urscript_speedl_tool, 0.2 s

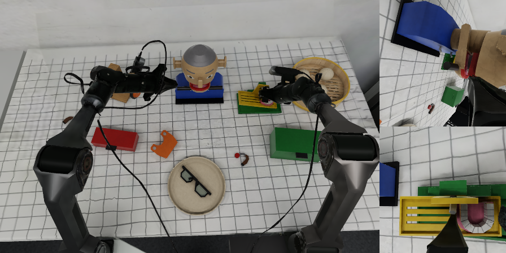R 274 804 509, -20 87 44, 98 22 1, 58. L -74 675 485, 77 53 34, 48 -84 23, 0. Camera 857, -3 90 44, 100 3 0

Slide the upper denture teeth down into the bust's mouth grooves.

speedl(in_tool([-0.003, 0.001, 0.006, 0.00, 0.00, 0.00]), a=5) # right
rq_move(106) # right
speedl(in_tool([0.000, 0.000, 0.000, 0.00, 0.00, 0.00]), a=5) # left
rq_move(255) # left
